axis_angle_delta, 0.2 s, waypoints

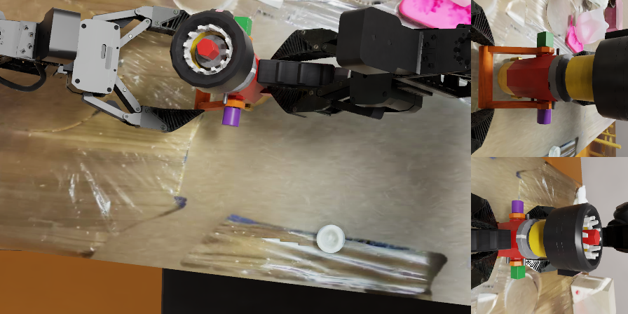R 305 -41 70, 7 86 -50, 100 -9 -1, 26. L 314 49 17, -7 -83 -55, -100 9 0, 78. Camera 146 -210 901, 8 25 -96, 2 -97 -25

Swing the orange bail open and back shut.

right position: 0.0 0.0 0.0; rotation: -0.91 0.28 -0.30 0.1; gripper: 0.0
left position: 0.2 1.4 2.0; rotation: 0.99 -0.15 -0.06 7.0; gripper: 3.7
